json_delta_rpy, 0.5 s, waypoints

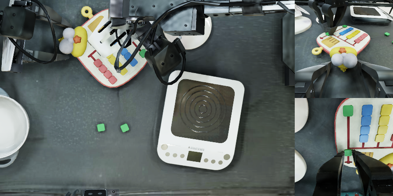R 22 -46 34, 0 4 -100, -67 74 3, 12. L -9 59 18, -13 -88 -46, -99 13 5, 50. Camera -114 -1 884, 0 -11 -99, 0 -99 11

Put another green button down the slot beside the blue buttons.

{"right": {"position": {"x": -13.7, "y": -14.4, "z": 0.9}, "rotation": {"roll": -0.2, "pitch": -0.1, "yaw": -0.3}, "grip": 0.00}, "left": {"position": {"x": 0.0, "y": 0.2, "z": 0.0}, "grip": 0.23}}
